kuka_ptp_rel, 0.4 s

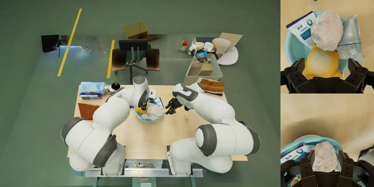R joints 10 -17 -14 -162 36 127 29, 305 -165 158, -17 54 -82, -94 16 29, 48. L joints -19 -15 -16 -152 -19 139 40, 339 -5 205, -2 -16 -99, -97 26 -2, 85. Camera -111 44 1237, 46 0 -89, -1 -100 0

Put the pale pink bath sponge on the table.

R: PTP_REL {A1 0.21, A2 -0.13, A3 -0.31, A4 0.02, A5 -0.13, A6 -0.04, A7 0.08}
R: GRIP(48.2)
L: PTP_REL {A1 -0.17, A2 2.06, A3 -0.46, A4 -0.24, A5 -0.09, A6 2.29, A7 0.02}
